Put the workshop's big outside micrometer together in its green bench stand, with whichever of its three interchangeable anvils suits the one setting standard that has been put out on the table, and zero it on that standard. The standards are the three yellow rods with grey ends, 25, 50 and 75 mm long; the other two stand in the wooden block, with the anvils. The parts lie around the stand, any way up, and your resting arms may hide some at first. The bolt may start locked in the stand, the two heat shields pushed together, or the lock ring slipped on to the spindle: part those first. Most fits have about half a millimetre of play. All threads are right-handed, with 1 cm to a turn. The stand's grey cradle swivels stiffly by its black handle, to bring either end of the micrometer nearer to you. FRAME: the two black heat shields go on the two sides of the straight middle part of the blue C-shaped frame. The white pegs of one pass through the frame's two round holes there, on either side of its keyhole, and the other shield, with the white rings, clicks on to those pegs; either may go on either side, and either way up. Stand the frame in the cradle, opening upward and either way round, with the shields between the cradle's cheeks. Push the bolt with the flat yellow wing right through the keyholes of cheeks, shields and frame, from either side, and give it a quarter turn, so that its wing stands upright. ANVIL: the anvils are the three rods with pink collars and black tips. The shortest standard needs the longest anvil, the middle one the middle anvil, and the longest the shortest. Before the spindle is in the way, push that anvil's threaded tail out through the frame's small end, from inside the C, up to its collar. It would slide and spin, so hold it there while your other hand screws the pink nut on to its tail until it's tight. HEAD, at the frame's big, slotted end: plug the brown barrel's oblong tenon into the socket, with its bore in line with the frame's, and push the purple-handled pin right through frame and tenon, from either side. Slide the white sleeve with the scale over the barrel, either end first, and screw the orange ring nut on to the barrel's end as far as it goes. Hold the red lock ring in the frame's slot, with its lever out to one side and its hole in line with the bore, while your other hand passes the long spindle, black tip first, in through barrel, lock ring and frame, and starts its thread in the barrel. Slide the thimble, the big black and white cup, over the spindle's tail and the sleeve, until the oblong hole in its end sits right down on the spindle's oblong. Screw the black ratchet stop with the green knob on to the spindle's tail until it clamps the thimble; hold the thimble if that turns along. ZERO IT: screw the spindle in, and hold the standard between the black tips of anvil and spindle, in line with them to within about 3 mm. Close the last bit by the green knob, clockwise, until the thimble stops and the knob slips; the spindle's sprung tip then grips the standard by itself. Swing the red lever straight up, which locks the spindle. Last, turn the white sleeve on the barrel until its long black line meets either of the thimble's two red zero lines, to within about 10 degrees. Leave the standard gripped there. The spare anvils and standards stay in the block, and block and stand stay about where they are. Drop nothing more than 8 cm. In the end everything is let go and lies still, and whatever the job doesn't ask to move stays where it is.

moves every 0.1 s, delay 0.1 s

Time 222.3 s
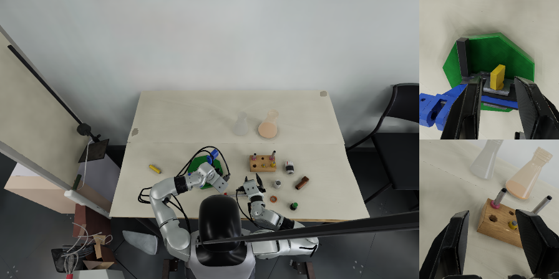C558 R541733356499521598592461509042e580718286 L498739355505598519431518430029e452699325

R518508495498511507500 L512514526496496512500e542490507
R519510494498511507500 L514515528496496511500e550492502
R521509494498513507500 L518519529495497512500
R514506496499509505500 L507512525498496508500
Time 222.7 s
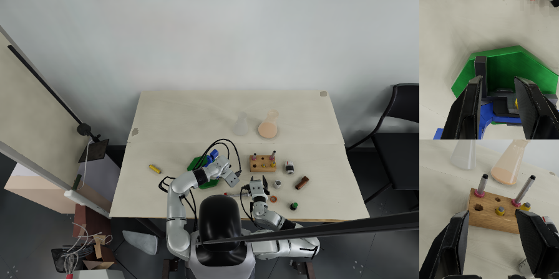C558 R549735355512522597595469495042e580718284 L507746361492599510429501430029e469697329

R518507495498511507500 L495501519501496504500
R526511494498515509500 L489494514503496502500
R533513493498519511500 L495494508503498502500
R534513493499519511500 L497494506503498502500
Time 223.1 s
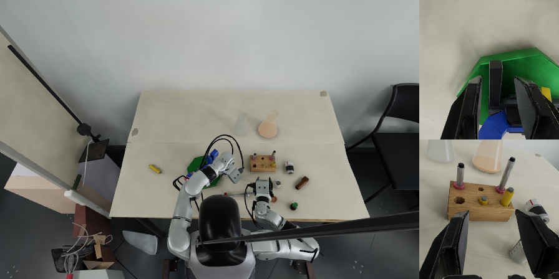C558 R556737354525525593595478480042e579719281 L508749365488599506430496428029e479699328

R535513493498519511500 L497494506503499502500
R535514493498520511500e500500494 L497496505503499501500
R536515493498520511500 L498498503
R537517492498520512500 L499499502
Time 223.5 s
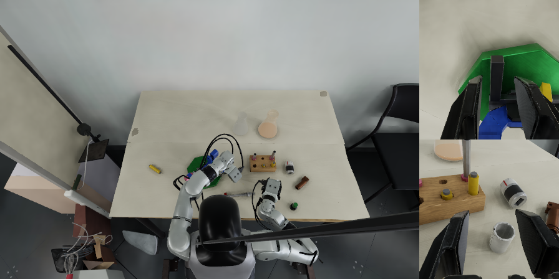C558 R569741353543531585590489458042e578720279 L507748366487599508431497428029e480698328

R538516492498520512500 Le502494500
R538517491498520511500 Le502493500
R537518491498519510500
R534517492498517509500 L499502499
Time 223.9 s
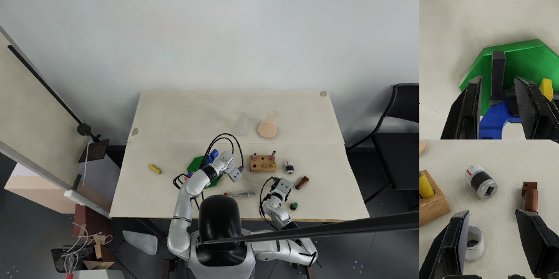C558 R582746352557540572578500438042e578721278 L507747366486599510431497428029e480697328

R527513494499513508500
R521511496499510506500
R517510496499507505500
R515509496499506504500
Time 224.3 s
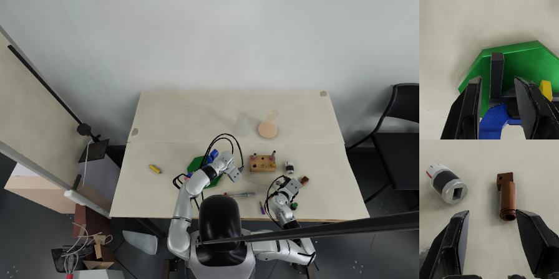C558 R592750351564546561566505426042e577723279 L507748366486599509431497428029e479697328

R512508496499505503500
R509507497499504502500
R508506498500503502500
R508505498500503502500
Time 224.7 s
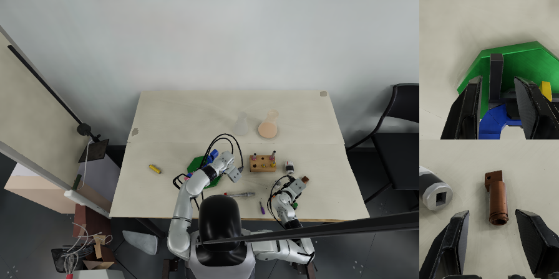C558 R596753350566549556562507421042e577723279 L507748366486599509431497428029e479697328

R507505498499503502500
R507505498499503501500
R504504497
R502503497 Le502496499
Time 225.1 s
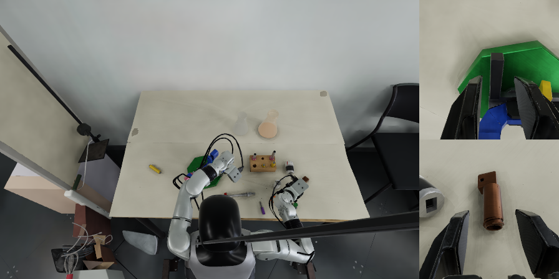C558 R598754350568550554558508419042e577723280 L507748366486599509431497428029e480696328

R500502498 Le502496499
R500502498
R500502498
R499502498
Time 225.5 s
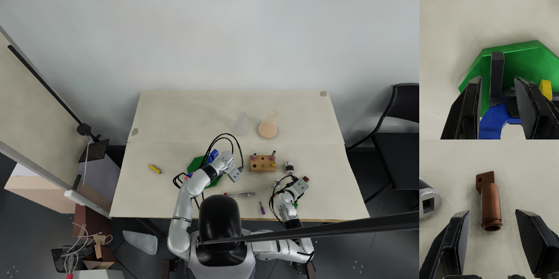C558 R599754350568550553558508419042e577723280 L507747366486599509431497428029e480695328

R500502498
hold
hold
hold
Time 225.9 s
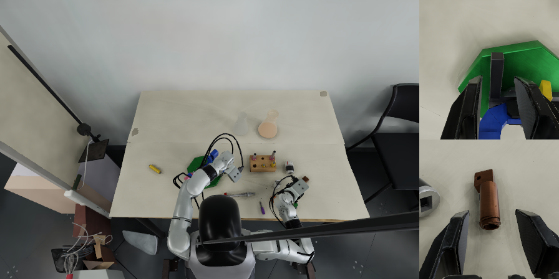C558 R599755349568551553558508419042e577723280 L507747366486599509431497428029e480695328

hold
hold
L499507501
L498515502
L497521503500500499500
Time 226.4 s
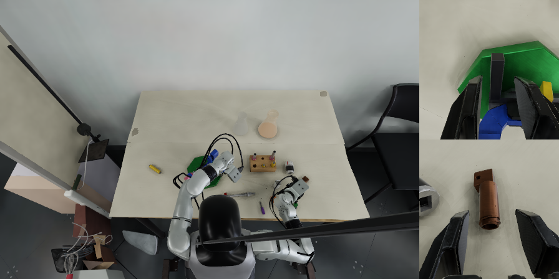C558 R599755349568551553558508419042e577723280 L507749366487599509431497427029e480696328

L497522503
L498514503501501500471
L499506501501501501471
L499501500501500501486
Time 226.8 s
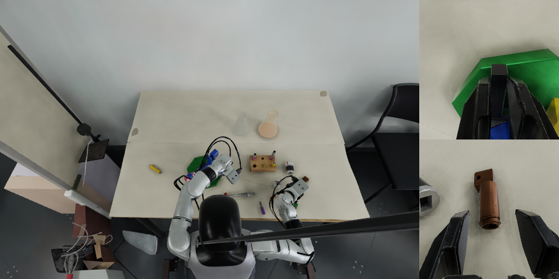C558 R599755349568551553558508419042e577723280 L506755367489599509431498427014e480700328

L499502500500500501487
L499502500500501501486
L498501496500507501490
L496501491500513501490
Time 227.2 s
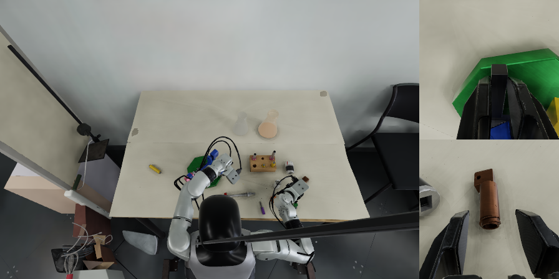C558 R599755349568551553558508419042e577723280 L506755367489599509431499428014e479699328

L494502488500518501490
L493502487500519502490
L492501488500520502490
L492502488500520502490
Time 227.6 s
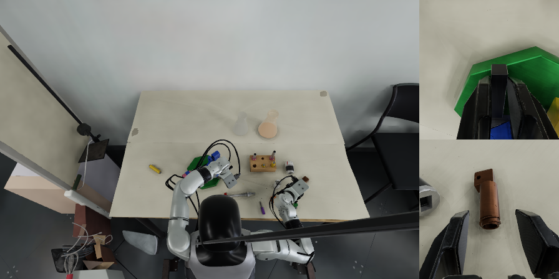C558 R599755349568551553558508419042e577723280 L505755364491599512418500442014e473697329

L491502488500520502490
L490501489500520502490
L489501490500520502490
L489501490500520502490
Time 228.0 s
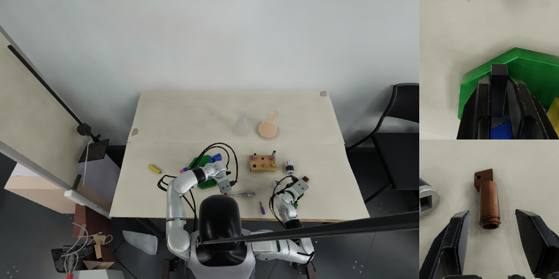C558 R599755349568551553558508419042e577723280 L502755360494599514407500462014e467695329

L488501491501520502490
L488501492501520502490
L488501493501520502490
L487501493500520502490
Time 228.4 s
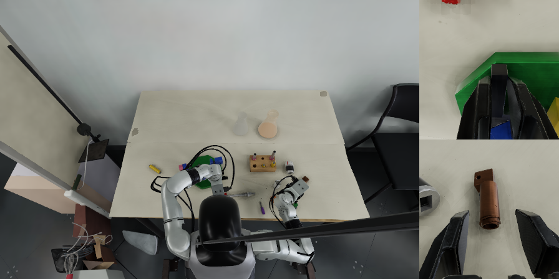C558 R599755349568551553558508419042e577723280 L499755357497599515401500485014e461693328

L487501494501520502490
L486501495501519502490
L486501496501519502490
L486501496501519502490
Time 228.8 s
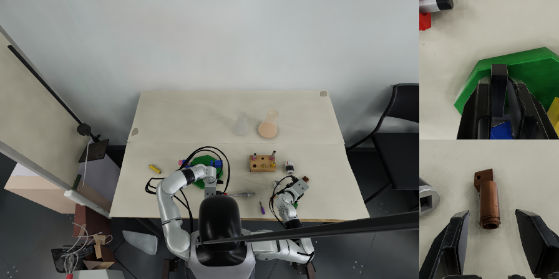C558 R599755349568551553558508419042e577723280 L495755355501599516400500507014e457692327

L486501497501520502490
L485501498501520502490
L485501499501520502490
L485501500501519502490
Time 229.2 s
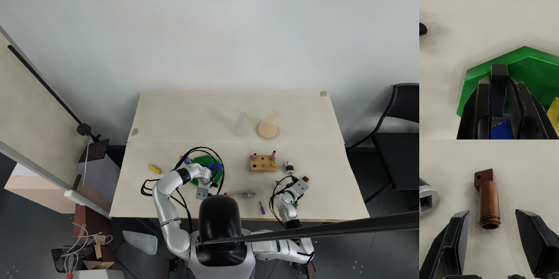C558 R599755349568551553558508419042e577723280 L491755354505599516405500530014e454691326

L486501501501518502490
L488501501501516502490
L490501501501513502490
L490501502501512502490
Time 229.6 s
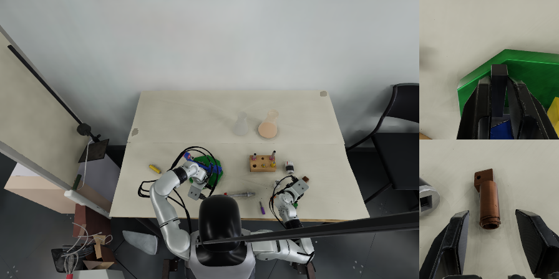C558 R599755349568551553558508419042e577723280 L487755353508599515413500548014e452690325

L490501502501512501490
L490501503501513501490
L493501502501509501490
L496501502501504501490
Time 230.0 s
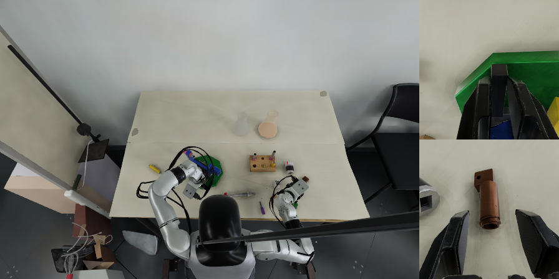C558 R599755349568551553558508419042e577723280 L484755354510599514420500560014e451690325

L498501501
L499501501501501501515
L499501501501501501515
L499501501500500501511
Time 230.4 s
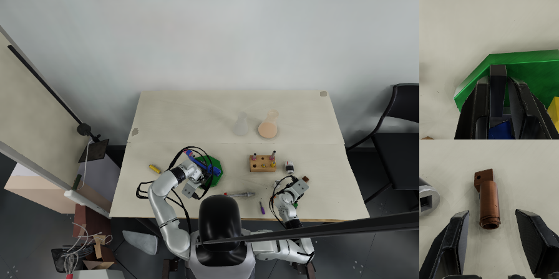C558 R599755349568551553558508419042e577723280 L483755354509599514422498562021e451690325

L503500499
L503499500
L503499500
L502499500
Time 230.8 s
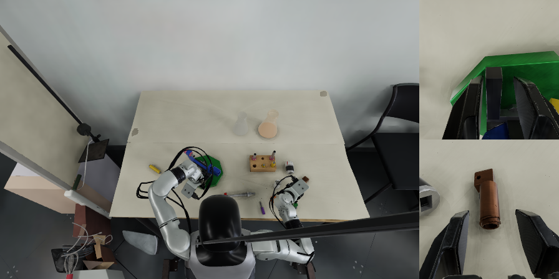C558 R599755349568551553558508419042e577723280 L483755354508599514422497562027e451690325

hold
hold
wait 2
R504504504 L499488498
R508508507499500498500 L498479497
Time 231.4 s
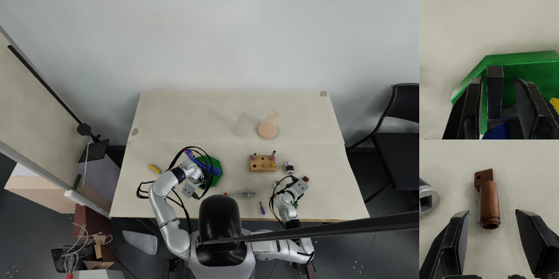C558 R599755350567551553558508419042e577724280 L483755354508599514422498562027e451689325

R510510508 L497475496
R508509505498500498500 L498482496
R508509505 L498491497
R509508506 L499497498
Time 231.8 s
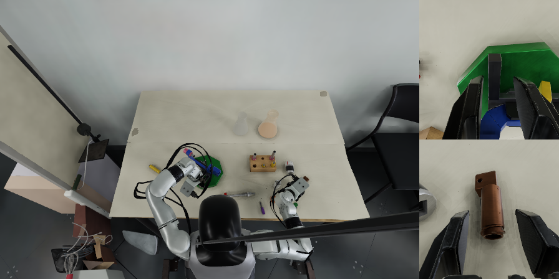C558 R601757352568550553559506419042e576725282 L483748353508599514422498562027e450686323

R509508506
R507507505
R506507504499500499500
R504505503
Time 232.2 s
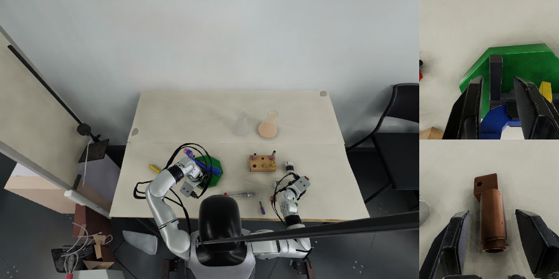C558 R604760354569550553559506419042e575725285 L483748353508599513422498562027e450685323

R505504503
R505503504
R504503504
R502503503
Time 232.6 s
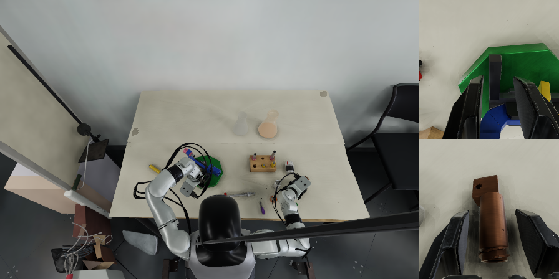C558 R606761355569549553559505419042e575725286 L483748353508599514422498562027e450685323

R501502502
hold
R500501501500500500460
R500500501500500500460
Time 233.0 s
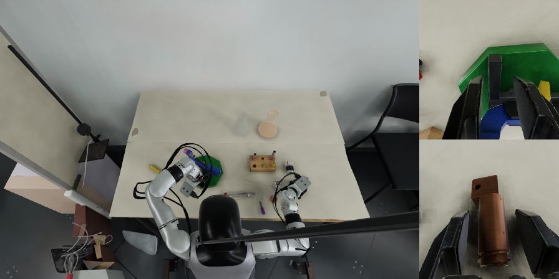C558 R606761356569549553559504419035e575726287 L483747353508599514422498562027e450685323

R500500501500500501473
R500500501500501501478
R500500501500501501478
R500500500500501500478
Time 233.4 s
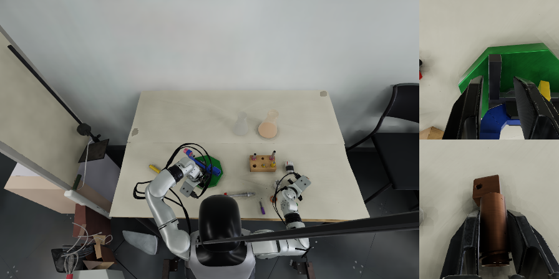C558 R606761356569549553559504419022e575726287 L483747353508599514422498562027e450685323

hold
hold
hold
hold
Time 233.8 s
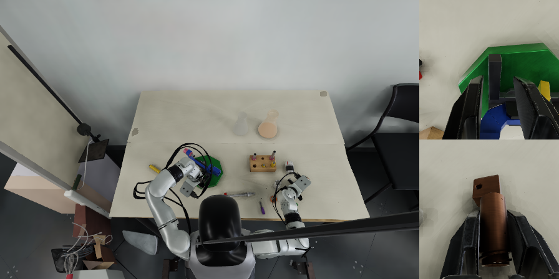C558 R606761356569549553559504419022e575726287 L483747353508599514422498562027e449685323

L507486502503502494500
L514472504505503487500
L512477504505503490500
R497484500500498499490 L513476504505503489500
R495468500500497498490 L516471504505504486500
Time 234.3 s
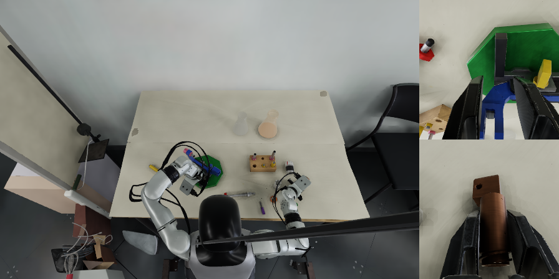C558 R606761356569549553559504419022e575725287 L486740354519596518423503564027e447683321

R484466501500492493490 L519463506507504483500
R474473502500487488490 L521462506507505482500
R479485501500490490490 L515475504505503488500
R479485502500489488490 L514475505505503488500
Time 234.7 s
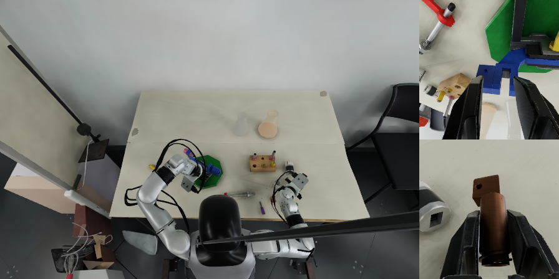C558 R600752356567544559566499425022e578722284 L491728356538590524427513567027e444680318

R476486502500488486490 L516470505506504486500
R481489501499490488490 L512475505505503489500
R479488501500489487490 L507487504503501494500
R476488500499487485490 L502496503
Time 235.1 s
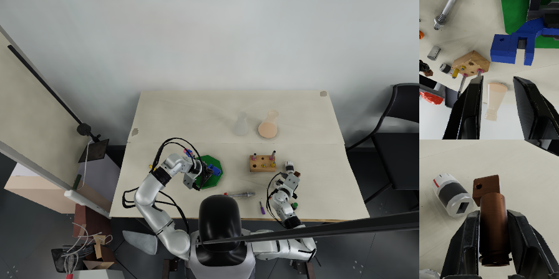C558 R593748356564536567574491434022e578721282 L495720357550583527432518571027e443680316

R469486501499484482490 L501498503
R467487501499483482490 L501499502
R466488500499483482490 L501499502
R466489500499483481490
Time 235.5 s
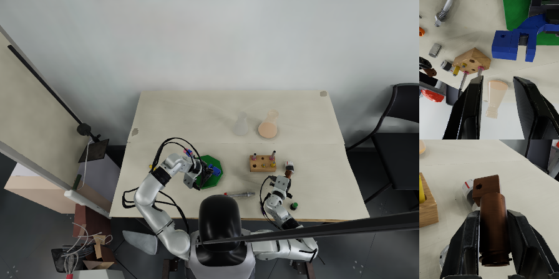C558 R582744356557525579582476448022e579720282 L496720357551582527432519571027e443679316

R466490500499484481490
R466490500499484481490
R466490500499483482490
R466491500499483482490
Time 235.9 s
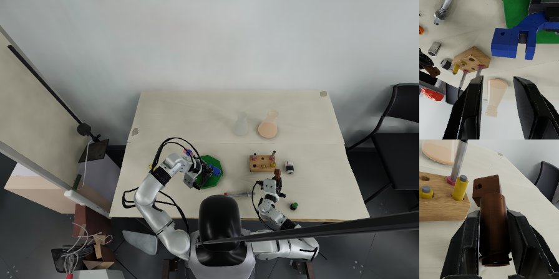C558 R570741356544515589584459465022e579719283 L496719357551581528432519571027e443679316

R465492500499483482490
R465493500499483482490
R465494499499484481490
R465496499499484482490
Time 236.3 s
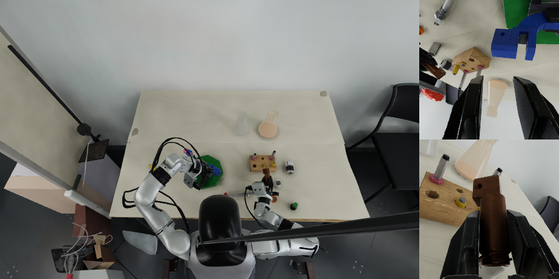C558 R558738356527507596579442482022e580718286 L496720357551582528432519571027e443680316

R465497498498483482490
R465498498498483482490
R465498498498483482490
R465499498499484482490
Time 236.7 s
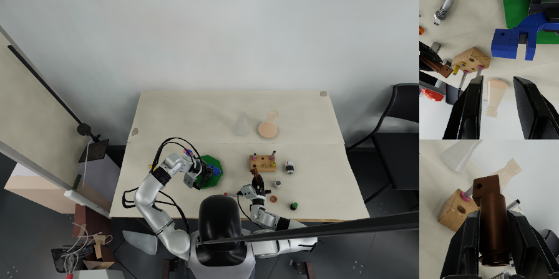C558 R546736356509504600568427497022e579718290 L496720357551582528432519571027e443680316

R465500497498484483490
R465501497498484483490
R466501497498484482490
R465502497499484482490
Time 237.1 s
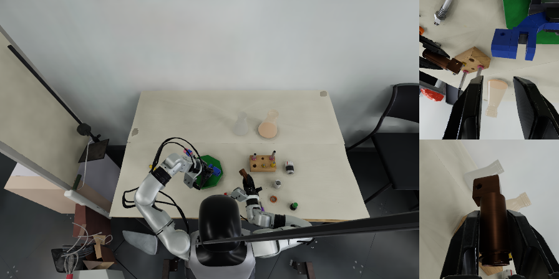C558 R534735356489505599551415510022e577718296 L496720357551582528432519571027e443680316

R468503497499485484490
R473504497499487486490
R479504497499490488490
R487503498499494493490
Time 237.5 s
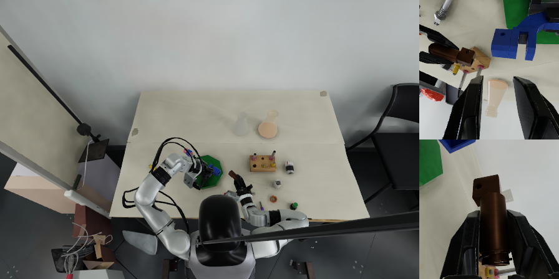C558 R523735356473508596532407517022e574717303 L496720357551582528432519571027e443680316

R489502498499495494490
R489501499500495495490
R488500499501494495490
R490502499501495495490
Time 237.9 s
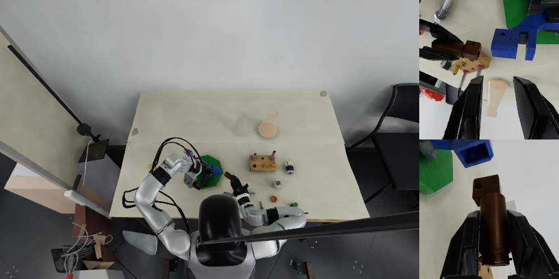C558 R519736355467512594524405520022e572716307 L496720357551582528432519571027e443680316

R491502499501496495490
R492501500500496495490
R492501500500496495490e495495510
R495500500501497497490
